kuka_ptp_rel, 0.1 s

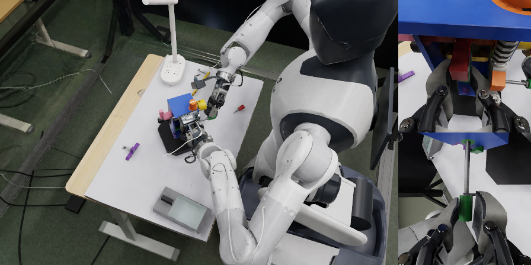R joints 10 -40 -43 -111 39 -13 17, 348 -20 126, 7 85 -52, 50 -48 -72, 16. L joints 64 -29 -24 -124 38 19 0, 415 83 184, 74 -63 -23, -65 -76 -1, 13. Camera 110 743 1244, 19 -51 -84, -94 -35 0

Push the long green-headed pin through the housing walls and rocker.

R: PTP_REL {A1 -0.24, A2 -0.70, A3 0.32, A4 0.65, A5 0.43, A6 -0.01, A7 0.06}
R: GRIP(10.5)
L: GRIP(9.6)
